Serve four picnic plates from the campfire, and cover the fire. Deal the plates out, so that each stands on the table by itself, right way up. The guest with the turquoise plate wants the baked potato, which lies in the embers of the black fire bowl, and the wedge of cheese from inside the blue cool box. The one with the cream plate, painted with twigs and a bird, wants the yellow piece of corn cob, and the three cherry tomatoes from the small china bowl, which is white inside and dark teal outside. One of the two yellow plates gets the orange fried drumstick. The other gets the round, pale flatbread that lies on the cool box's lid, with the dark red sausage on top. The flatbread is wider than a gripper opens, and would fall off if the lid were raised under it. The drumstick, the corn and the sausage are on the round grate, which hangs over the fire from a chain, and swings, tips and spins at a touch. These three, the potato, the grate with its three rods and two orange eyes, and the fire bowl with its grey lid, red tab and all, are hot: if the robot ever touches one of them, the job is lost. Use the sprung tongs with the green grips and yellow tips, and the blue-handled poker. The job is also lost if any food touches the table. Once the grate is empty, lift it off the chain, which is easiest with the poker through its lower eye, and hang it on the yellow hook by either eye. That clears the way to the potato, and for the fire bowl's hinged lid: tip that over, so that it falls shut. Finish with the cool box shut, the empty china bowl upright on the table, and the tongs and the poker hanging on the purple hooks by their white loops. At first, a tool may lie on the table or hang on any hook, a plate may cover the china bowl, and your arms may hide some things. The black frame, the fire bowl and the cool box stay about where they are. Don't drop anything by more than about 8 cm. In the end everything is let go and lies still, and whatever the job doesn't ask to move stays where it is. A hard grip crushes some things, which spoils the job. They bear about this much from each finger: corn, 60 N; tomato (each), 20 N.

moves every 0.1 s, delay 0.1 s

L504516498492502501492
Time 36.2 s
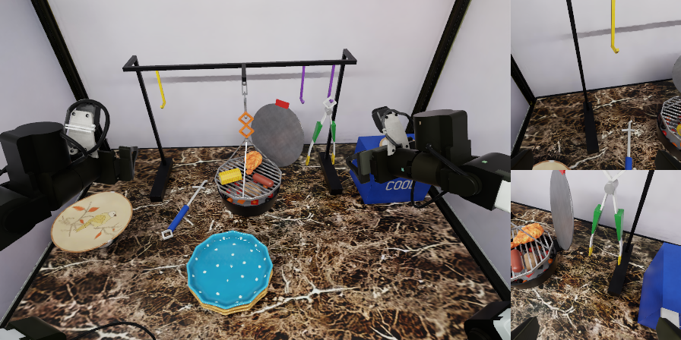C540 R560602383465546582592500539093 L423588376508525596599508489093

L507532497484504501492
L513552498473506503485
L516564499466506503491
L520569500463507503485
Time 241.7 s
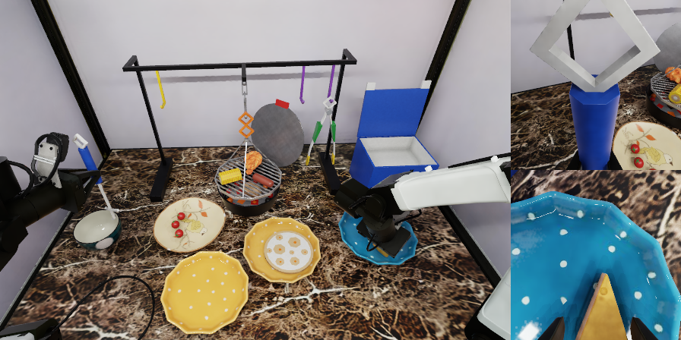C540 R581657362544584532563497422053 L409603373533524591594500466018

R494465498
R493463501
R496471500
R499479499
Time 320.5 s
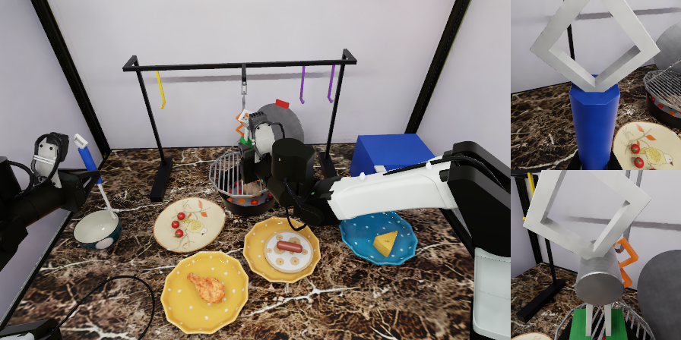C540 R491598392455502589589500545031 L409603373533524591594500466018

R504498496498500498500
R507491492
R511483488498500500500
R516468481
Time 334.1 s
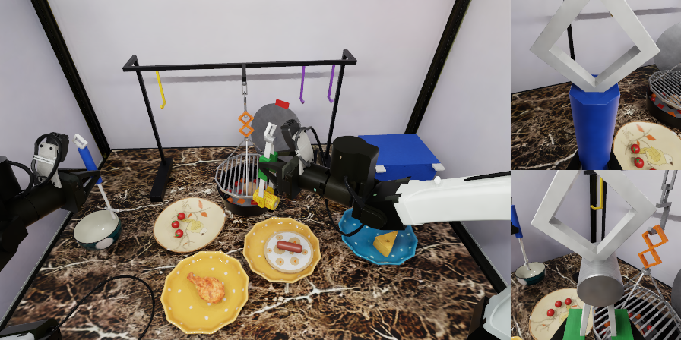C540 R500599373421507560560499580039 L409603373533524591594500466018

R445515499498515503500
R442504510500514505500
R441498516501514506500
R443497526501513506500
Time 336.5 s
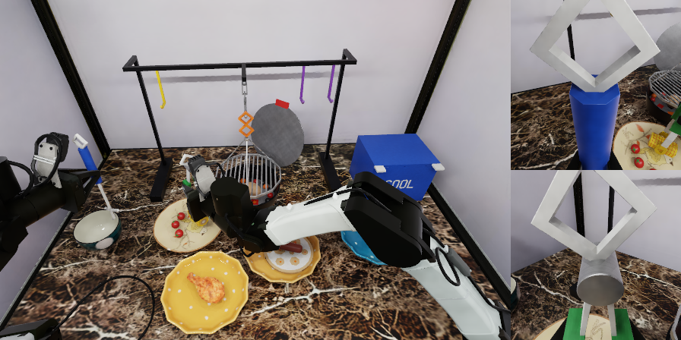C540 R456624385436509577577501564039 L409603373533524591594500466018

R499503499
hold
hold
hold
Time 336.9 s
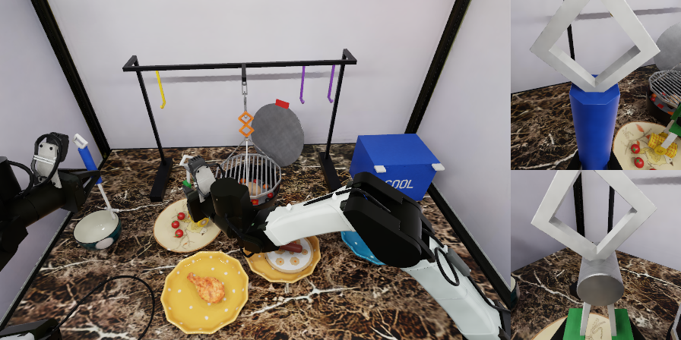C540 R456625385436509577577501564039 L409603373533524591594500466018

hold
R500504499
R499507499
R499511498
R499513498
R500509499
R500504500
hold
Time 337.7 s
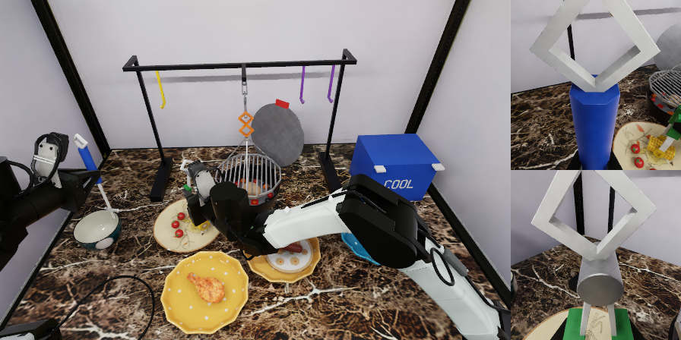C540 R455629385437511577577500564039 L409603373533524591594500466018

hold
hold
hold
R501498499501500501514
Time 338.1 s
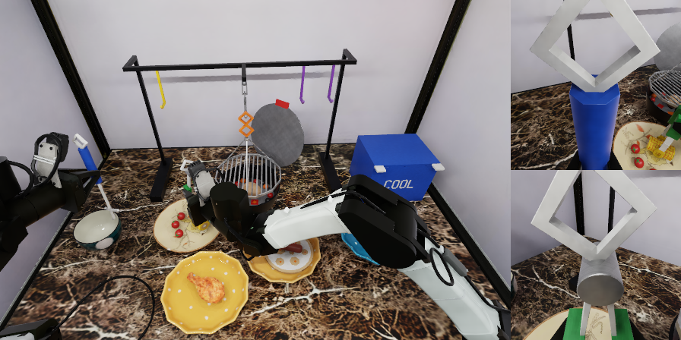C540 R455628385437510577577500564039 L409603373533524591594500466018

R501497499500500500510
R501499499500500500506
hold
hold
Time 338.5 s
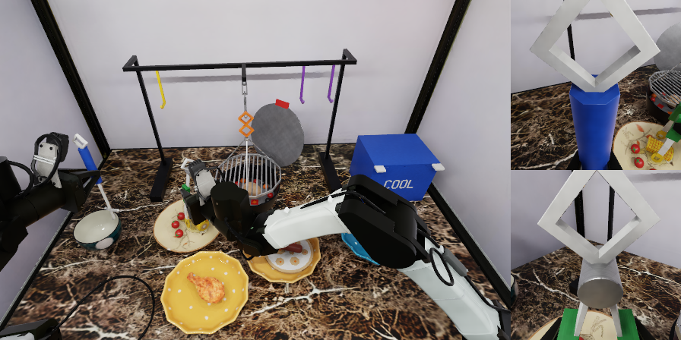C540 R455627385437508577577501564050 L409603373533524591594500466018

hold
R501496499
R501491499
R501486499
R501480499
R501469499
R502456499
R502447499
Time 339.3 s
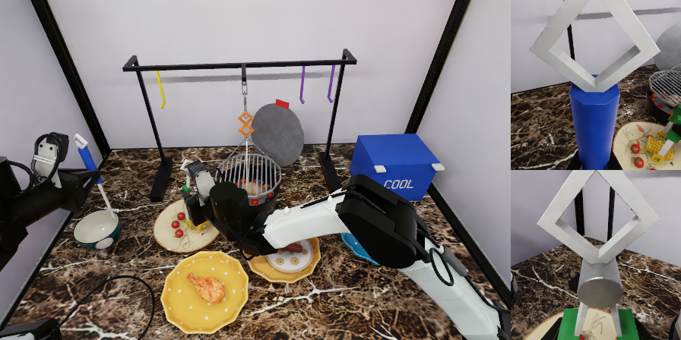C540 R455628385437511577577500564050 L409603373533524591594500466018

R502442499
R503450499
R503464498
R503478498
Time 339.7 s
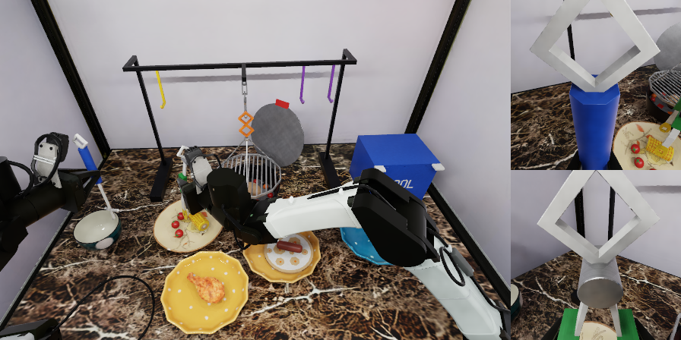C540 R455618386437509577577501564050 L409603373533524591594500466018

R503484498
R503482498
R503481498
R503480498
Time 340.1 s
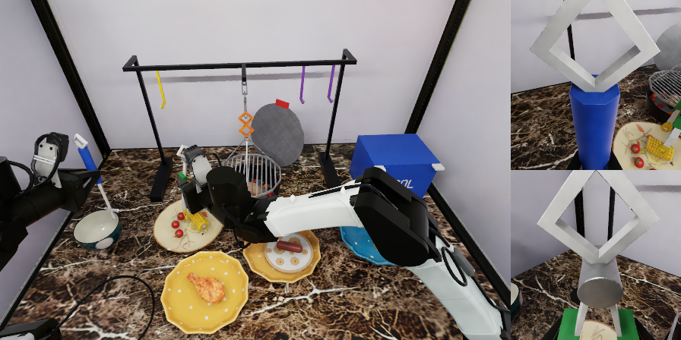C540 R455618386437511577577500564050 L409603373533524591594500466018

R502481498
R501486499
R500495500
R499504500
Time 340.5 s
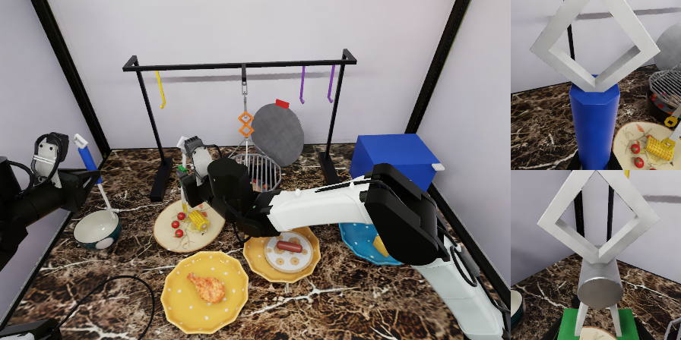C540 R456612385437508577577501564050 L409603373533524591594500466018

R499508500
R499508500
R499507500
R499507500
R499507500
R499507500
R499506500
R499506500
R499506500
R499506500
R499506500
R499506500
R499506500
R499505500
R503496498500501500495 L505493500507501505500
R508487496499503501495 L510485500515503510500
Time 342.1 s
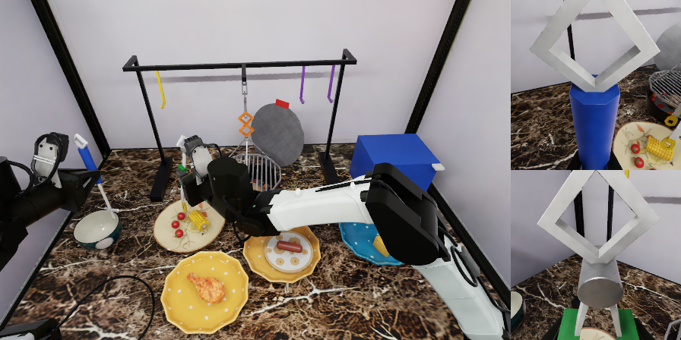C540 R456612385437509577577501564049 L409603373533524591594500466018

R523483481499503501491 L521481498522506515500
R538481466498504502491 L530480495526510518500
R554479454498503502491 L536482493528511519500
R561466452499503505491 L537482493529511519500
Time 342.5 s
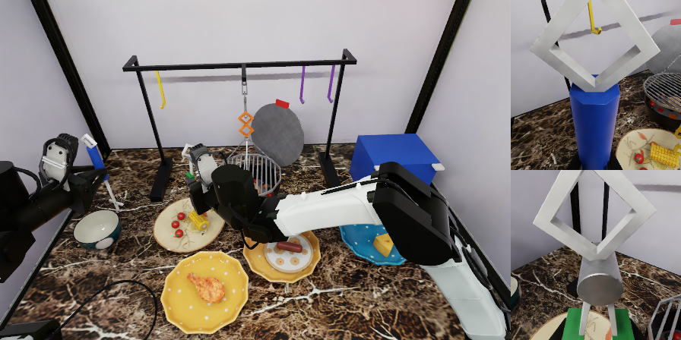C540 R462617381439515578578498562040 L415600372538514592590517460018

R565461459500502507491 L539483492529510518500
R569468467499502505491 L540483491530510518500
R571477475498501503491 L541484490530510517500
R572485478497500501491 L542486490530509517500
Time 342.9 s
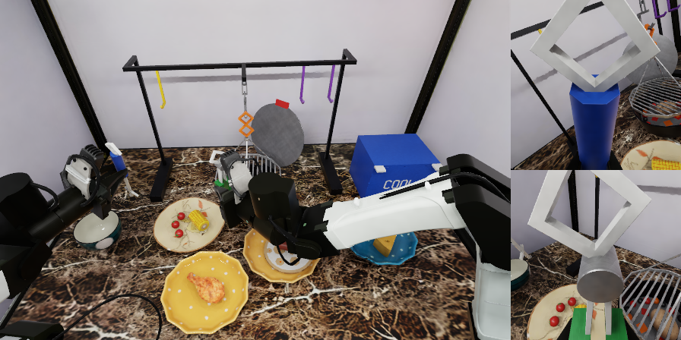C540 R481610368439517578579498562032 L429597369550499586579541455018

R572490485497500499491 L543490490529509517500
R573494491496499498495 L544491489529509517500
R573498500496499497495 L544492488530510516500
R573502505495497495495 L545494487530511516500
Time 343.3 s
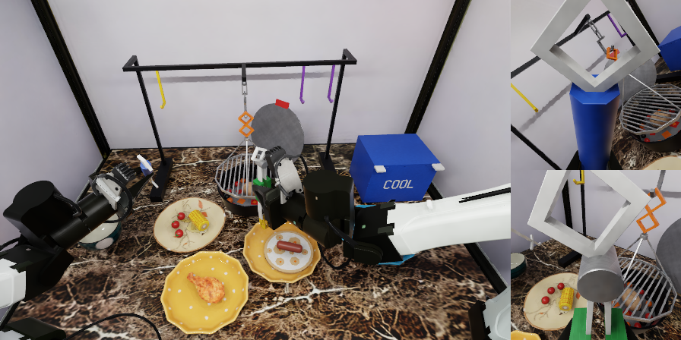C540 R502604363440517578579499561031 L444597366563490577564563456018

R568503511495496495506 L546495485530512516500
R564505514495495495500 L547496484530512516500
R559506522496495495500 L548497483530513515500
R555508526496496495500 L548496484530514515500
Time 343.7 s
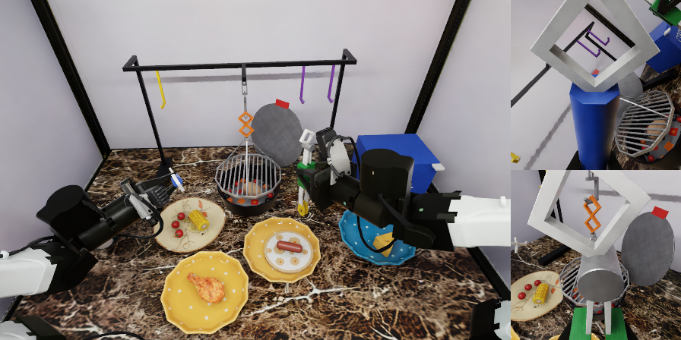C540 R525600371443519580581501558031 L458601364575487565545581464018

R546508527496498496500 L548494485530514515500
R537507523497501497500 L548491485531515514500
R519504510498499498500 L548496484530516515500
R505501501500497499500 L547504485528516516500
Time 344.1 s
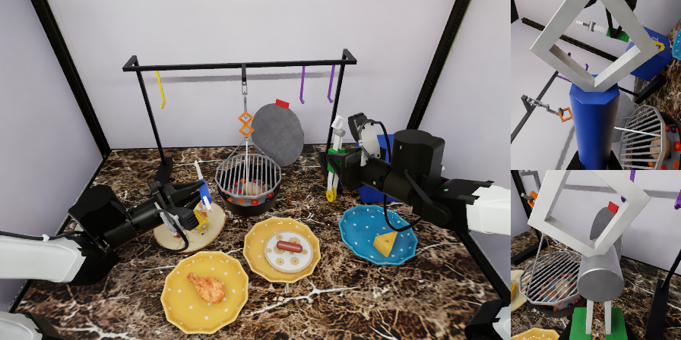C540 R542600382448522583585501553031 L472604361586488550526594478018

R498499496500496499500 L545509485527516516500
R498498496501496499500 L543511485527516516500
R499498497 L540511487524516515500
R500498498 L538511489522516514500
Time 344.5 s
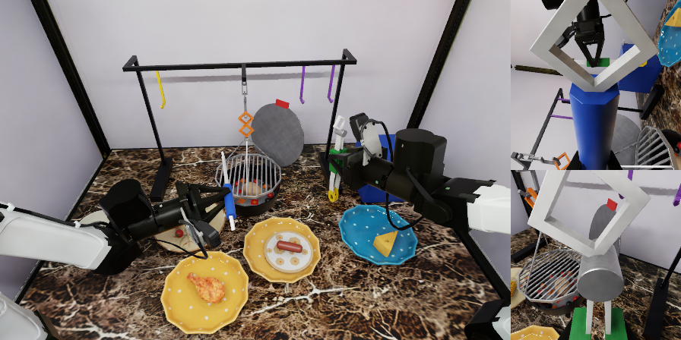C540 R542601382447523582584501554031 L485607358593492535509600498018

R500498498 L528506500515513510500
R500498498 L520503511509510507500
R501498499 L511500517504506504500
R502498499 L505499520501503502500
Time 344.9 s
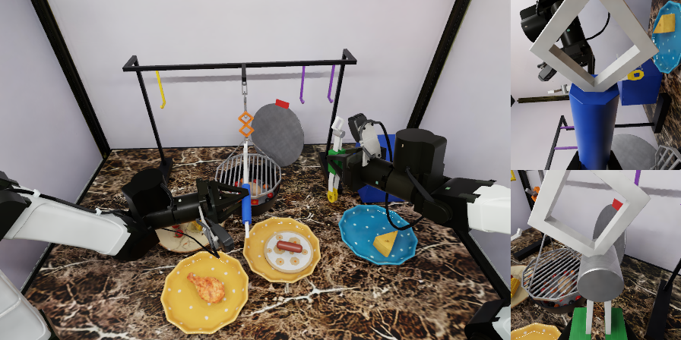C540 R542601382445523580582501557031 L494608359597496523501599513018

R502498499 L500499521
L500498519499500501500
L501499512
R500502501 L501500507
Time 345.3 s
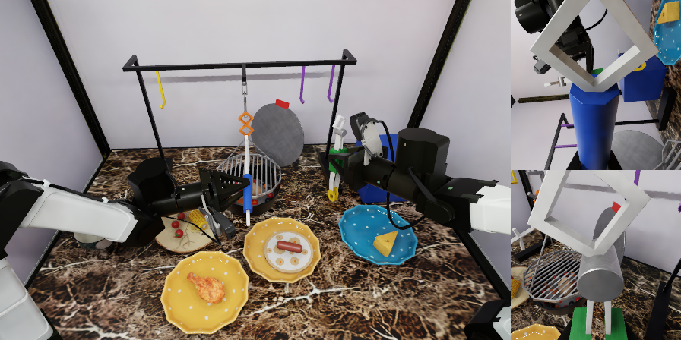C540 R542600381445522580582500557031 L494606366597496523501599515018

R500503501 L502502502
R500503501 L501503502
R500502501 L501503502
R500502501 L501503502
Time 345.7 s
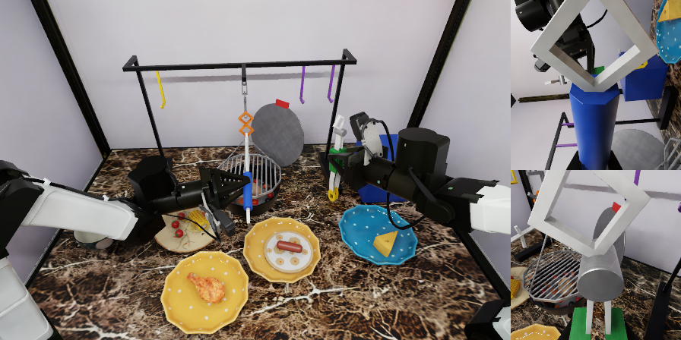C540 R542600381445522580582500557031 L494606366597496523501599515018

R500503500 L501502502
R500502501 L501501502
R500502500
R500502500
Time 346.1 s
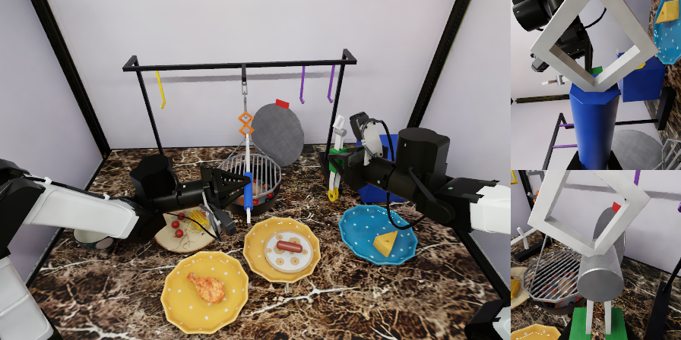C540 R542600381445522580582500557031 L494607367597497523500599513018

R500502500
R500502500
R500502500
R500502500
R500502500
R500502500
R500502500
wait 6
R500494500503501503500 L499500502
R500488500507502505500 L498500504
R500478500513503508500 L498500505
R501468500517504511500 L498499506
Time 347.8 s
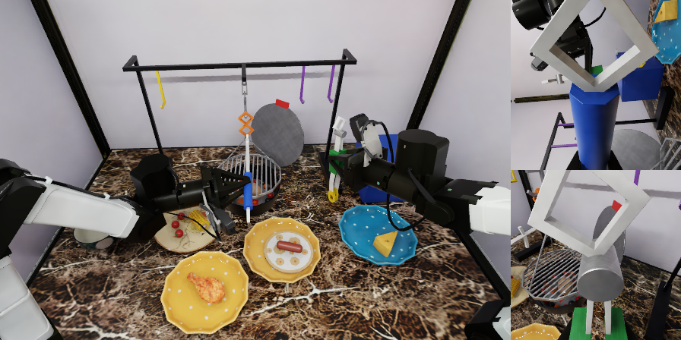C540 R542601381445522581583500556031 L494607368597497523500599513018

R501466501517504511500 L499497504
R499463500517504511500 L499497503
R499464499516503511500 L500497502
R499467499515503510500 L500498502
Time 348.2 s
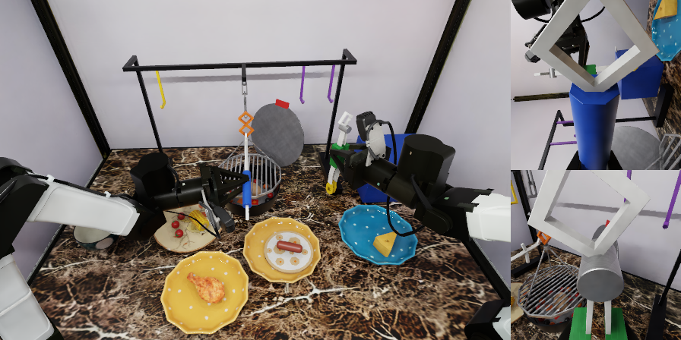C540 R543596382447508584584500554031 L493607369597497523500599513018

R500472498514503509500 L500498502
R500478498511502507500 L499498502
R500479498510502506500 L500497501
R500479498510502506500 L500497500
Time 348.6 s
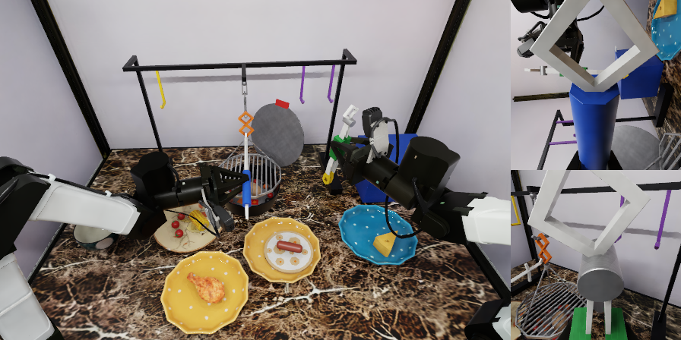C540 R543591382448498585586501552031 L493607370597497523500599513018

R499479497510502506500 L501497500
R499480497510502506500 L500498499
R499483497508501504500 L500498500
R500485497507501503500 L500498500
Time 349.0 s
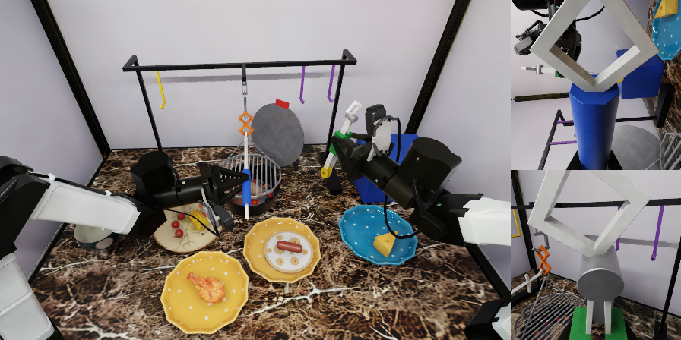C540 R543588382450491586586501551031 L493607370597497523500599513018

R500488497505501502500
R500490497504501502500
R499492497504501502500
R499492497504500502500
